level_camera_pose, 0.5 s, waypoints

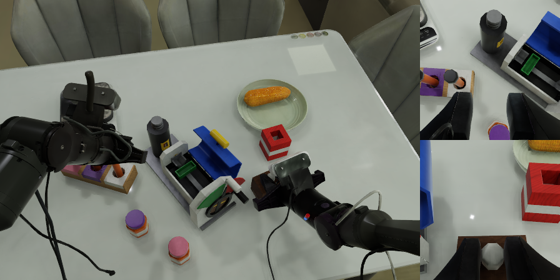R 136 665 372, -35 57 74, 90 0 43, 17. L -167 505 346, 15 82 55, 96 0 -27, 25. Camera 743, 0 82 58, 100 0 0
R534666343465557574590500543017 L458626336515582555596500473025

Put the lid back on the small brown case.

R534669343465557574591501542000 L458626336515582555596500473026
